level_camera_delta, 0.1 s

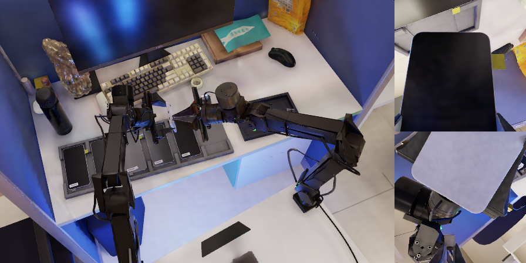R -69 935 612, -95 30 11, 18 78 -60, 7. L -96 1032 676, 72 58 37, -19 -35 92, 76. Camera 1209, -1 86 52, 100 1 0

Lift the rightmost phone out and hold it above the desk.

R495501502501501502493 L510493496499503493486
